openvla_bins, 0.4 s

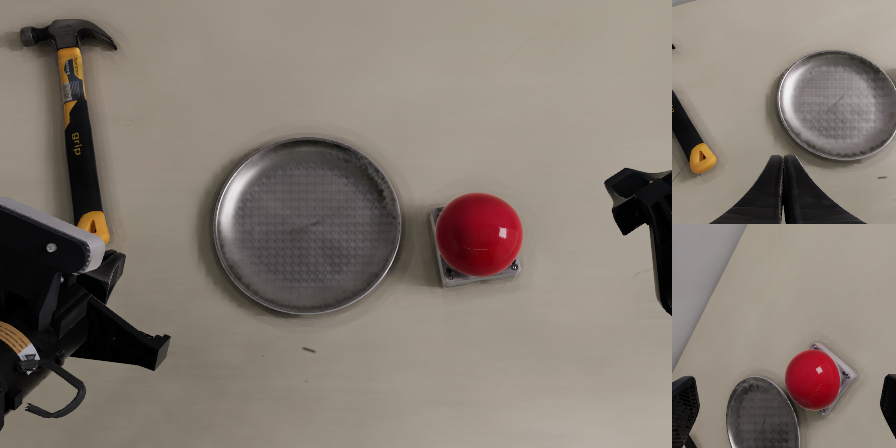R 249 7 662, -13 -42 90, 55 72 42, 100. L -181 35 673, 27 -39 88, 92 37 -12, 0. Camera 877, 0 -32 -95

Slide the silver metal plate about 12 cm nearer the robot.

113 118 153 85 124 152 255 157 119 154 105 122 152 0
